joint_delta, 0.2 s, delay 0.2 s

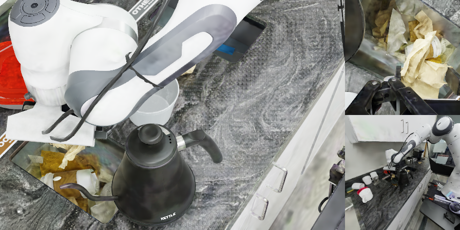R joints -9 38 35 -100 -27 129 96, 624 238 45, 0 0 -100, 86 51 0, 67. Camera 156 576 928, 32 -46 -83, -82 -57 0

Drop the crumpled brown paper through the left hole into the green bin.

R497496502495501501499522
